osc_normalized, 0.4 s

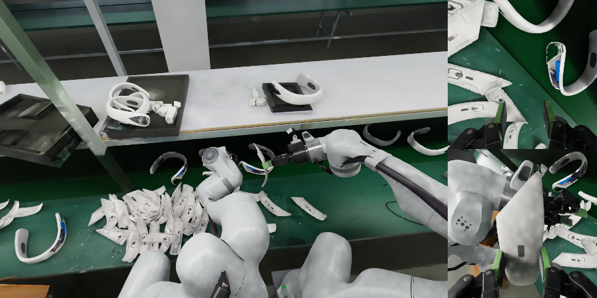R 412 -186 365, 8 91 -41, 64 -36 -68, 47. L 508 -62 166, 32 -29 -90, 70 -57 43, 52. Camera -81 21 1073, 64 -4 -76, -10 -99 -3

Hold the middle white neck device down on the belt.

[0.016, -0.099, 0.053, -0.143, 0.112, -0.121, 0.86, 0.346, -0.039, -0.259, 0.514, -0.191, -0.434, -0.19]
